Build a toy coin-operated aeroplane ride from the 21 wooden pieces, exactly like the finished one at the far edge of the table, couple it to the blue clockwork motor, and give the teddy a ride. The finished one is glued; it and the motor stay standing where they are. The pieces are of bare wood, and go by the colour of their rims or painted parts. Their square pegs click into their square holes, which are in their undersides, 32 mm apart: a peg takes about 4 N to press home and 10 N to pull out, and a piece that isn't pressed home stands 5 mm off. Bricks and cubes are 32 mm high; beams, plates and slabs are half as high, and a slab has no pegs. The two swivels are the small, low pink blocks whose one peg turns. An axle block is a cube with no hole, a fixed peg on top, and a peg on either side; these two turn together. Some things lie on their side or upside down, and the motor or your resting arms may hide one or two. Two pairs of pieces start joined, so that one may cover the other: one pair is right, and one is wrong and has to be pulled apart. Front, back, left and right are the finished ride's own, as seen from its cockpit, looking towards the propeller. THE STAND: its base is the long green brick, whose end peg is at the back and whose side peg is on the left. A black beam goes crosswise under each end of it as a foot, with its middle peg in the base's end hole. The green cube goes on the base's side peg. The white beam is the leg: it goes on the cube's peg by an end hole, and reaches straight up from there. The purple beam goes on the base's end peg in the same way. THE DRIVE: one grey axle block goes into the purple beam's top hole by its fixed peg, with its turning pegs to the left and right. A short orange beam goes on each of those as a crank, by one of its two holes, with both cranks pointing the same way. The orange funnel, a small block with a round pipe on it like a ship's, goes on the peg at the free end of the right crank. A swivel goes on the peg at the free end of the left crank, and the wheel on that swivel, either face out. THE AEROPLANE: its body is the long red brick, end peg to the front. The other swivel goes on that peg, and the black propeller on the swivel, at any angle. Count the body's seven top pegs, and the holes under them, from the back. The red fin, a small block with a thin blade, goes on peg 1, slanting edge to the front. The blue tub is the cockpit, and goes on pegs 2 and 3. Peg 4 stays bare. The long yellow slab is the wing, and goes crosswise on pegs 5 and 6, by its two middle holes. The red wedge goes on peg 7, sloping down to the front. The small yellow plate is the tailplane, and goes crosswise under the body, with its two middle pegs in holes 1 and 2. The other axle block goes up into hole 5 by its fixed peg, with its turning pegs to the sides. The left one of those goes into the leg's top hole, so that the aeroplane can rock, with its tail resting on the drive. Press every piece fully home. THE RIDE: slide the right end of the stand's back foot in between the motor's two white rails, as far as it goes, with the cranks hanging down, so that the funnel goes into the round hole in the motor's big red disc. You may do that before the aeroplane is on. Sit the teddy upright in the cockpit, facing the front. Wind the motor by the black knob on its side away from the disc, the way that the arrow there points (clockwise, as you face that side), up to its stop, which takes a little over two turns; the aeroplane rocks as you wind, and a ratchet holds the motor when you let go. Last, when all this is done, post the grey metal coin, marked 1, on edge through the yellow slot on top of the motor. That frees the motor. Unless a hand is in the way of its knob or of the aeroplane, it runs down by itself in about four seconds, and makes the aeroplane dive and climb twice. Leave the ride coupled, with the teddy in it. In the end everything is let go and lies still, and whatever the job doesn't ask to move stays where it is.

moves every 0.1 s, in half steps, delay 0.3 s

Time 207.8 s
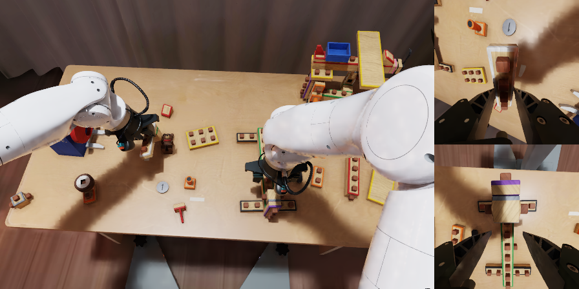C562 R535687323500600500400500501059e550555285 L453682358529594516407532482031e390595286

L554496496476476480490
L550498494476476482490
L550502494476476482490
L550504494476476480490
L550510492474476480490
